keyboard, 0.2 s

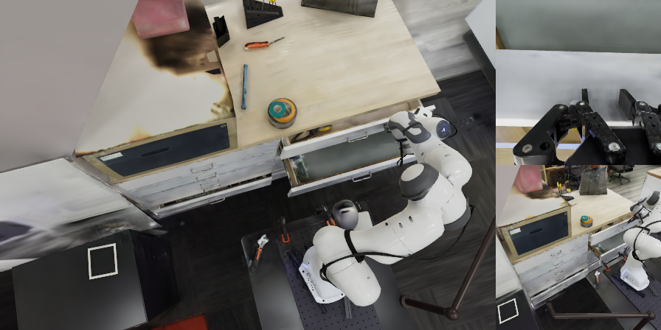R 686 1341 601, -13 89 44, -95 1 -30, 44. Camera 1269, 0 96 29, 100 0 0

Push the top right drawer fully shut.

> a5 w17 x1
